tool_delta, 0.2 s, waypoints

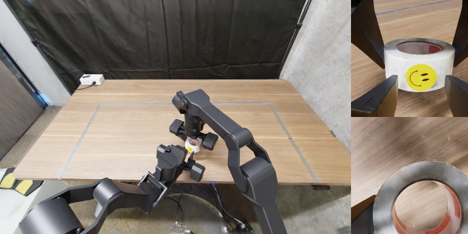R 64 556 377, 7 100 3, 85 -4 -53, 61. L 41 549 336, 50 29 81, 85 -1 -53, 35. Camera 641, -1 72 69, 100 2 0

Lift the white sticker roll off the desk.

R500500500500500500489 L501500506501500500501
